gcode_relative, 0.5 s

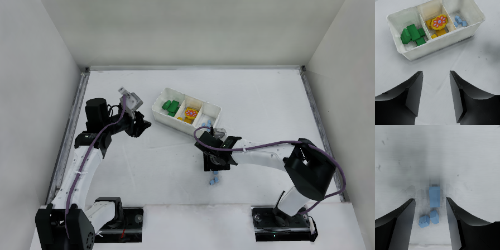R 195 -70 31, 36 4 -93, 5 -100 -3, 44. L 305 192 218, 61 -71 -36, -75 -66 2, 41. Camera -173 42 969, 52 -1 -86, -1 -100 0

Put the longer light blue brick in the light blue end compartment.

T1 G91 G1 X-0.2 Y-1.1 Z-0.9 A-0.1 B0.1 C-0.1 S43.9
T2 G91 G1 X0.0 Y0.0 Z0.0 A0.0 B0.0 C0.0 S40.1
